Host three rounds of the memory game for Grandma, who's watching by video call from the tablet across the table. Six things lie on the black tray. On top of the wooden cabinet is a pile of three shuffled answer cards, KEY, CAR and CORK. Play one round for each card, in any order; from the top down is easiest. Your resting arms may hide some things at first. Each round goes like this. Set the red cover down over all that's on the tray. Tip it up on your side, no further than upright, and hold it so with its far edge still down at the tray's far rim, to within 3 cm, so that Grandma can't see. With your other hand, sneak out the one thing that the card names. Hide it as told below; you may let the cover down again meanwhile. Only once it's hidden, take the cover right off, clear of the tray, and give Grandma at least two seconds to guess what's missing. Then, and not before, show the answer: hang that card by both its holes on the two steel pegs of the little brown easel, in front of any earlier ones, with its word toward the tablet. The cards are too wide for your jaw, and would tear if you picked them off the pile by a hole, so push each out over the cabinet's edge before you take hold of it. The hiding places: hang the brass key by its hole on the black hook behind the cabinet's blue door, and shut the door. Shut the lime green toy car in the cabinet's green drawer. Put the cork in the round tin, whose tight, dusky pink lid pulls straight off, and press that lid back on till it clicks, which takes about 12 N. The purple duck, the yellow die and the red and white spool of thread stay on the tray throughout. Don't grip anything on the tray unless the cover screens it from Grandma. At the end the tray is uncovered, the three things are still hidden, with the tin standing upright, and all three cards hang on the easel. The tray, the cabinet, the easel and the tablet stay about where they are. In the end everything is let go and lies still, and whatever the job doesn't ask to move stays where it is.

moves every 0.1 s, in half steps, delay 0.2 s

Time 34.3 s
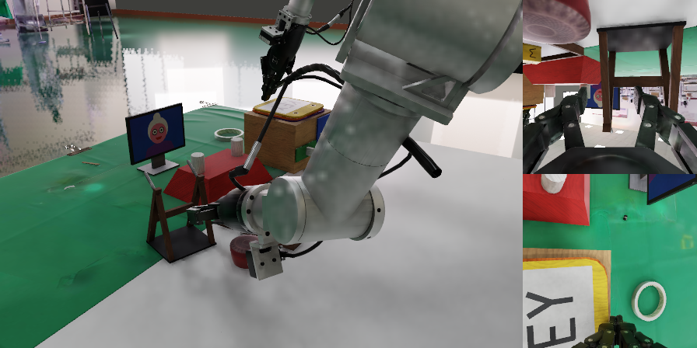C524 R503591578464590525432456559000e581510514 L473612443457540581588498548057e538513352

R500502506e503492514
R512496502
R522498491
R535502479
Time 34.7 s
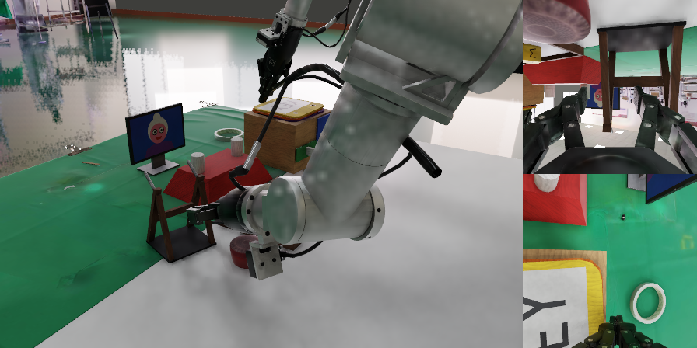C524 R503593577464590525431457558000e582509515 L473612443457540581588498548057e538513352

R539502475
R543500472
R543498470e548534492
R533496477e542524500
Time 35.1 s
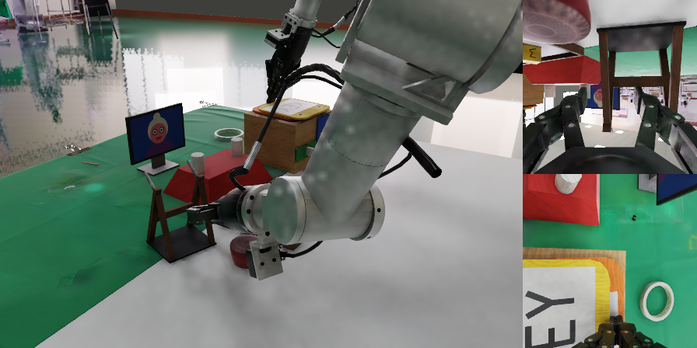C524 R510593572464590525431457558000e588516512 L473612443457540581588498548057e538513352

R527494487
R510478496
R500466504
R502468502506500504526
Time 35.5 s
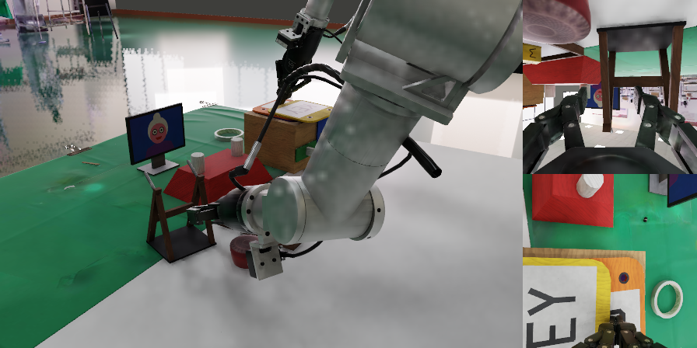C524 R516592568465590525431457559000e594521511 L473612443457540581588498548057e538513352

R510478494512500506526
R535496479524500511521
R545498468531500517506e621560432
R552502460531498519500e641550427
